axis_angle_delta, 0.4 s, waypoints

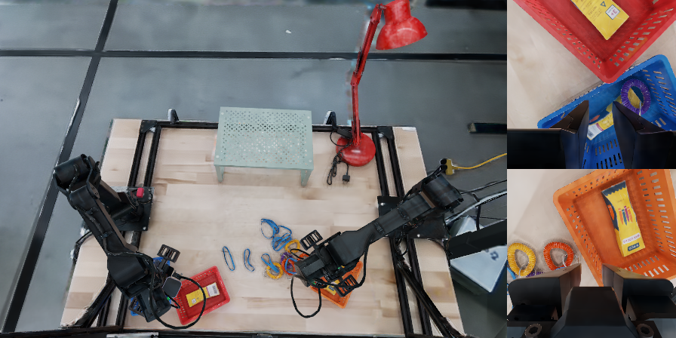R -170 -171 85, -4 -3 -100, -81 -58 5, 21. L -225 297 87, -1 -6 -100, -93 36 -2, 20. Camera -300 40 1019, 43 0 -90, 2 -100 1

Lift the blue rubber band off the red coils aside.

right position: -0.6 5.3 -1.1; rotation: -0.41 -0.35 -0.84 21.4; gripper: 2.1
left position: 6.6 -12.6 1.8; rotation: -0.93 0.34 0.12 18.6; gripper: 2.0
